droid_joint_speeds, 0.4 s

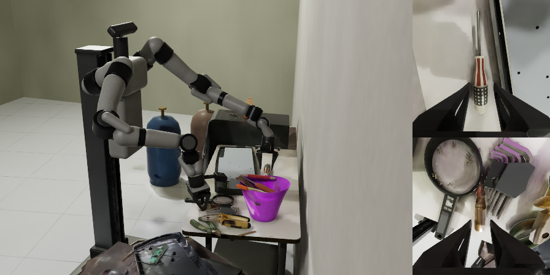R joints -26 54 -37 -106 34 68 -17, 429 -261 23, 15 10 -98, 60 -80 1, 36. L joints -41 17 -33 -52 -23 10 -69, 577 152 25, 4 -33 -94, -100 -9 -1, 45. Camera 939 -1664 833, -31 89 -34, 94 33 0

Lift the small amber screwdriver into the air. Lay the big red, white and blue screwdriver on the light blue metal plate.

[0.04, -0.03, 0.03, 0.04, 0.02, -0.01, 0.02, 1.00, 0.02, -0.07, 0.09, 0.11, -0.06, -0.02, 0.00, 1.00]
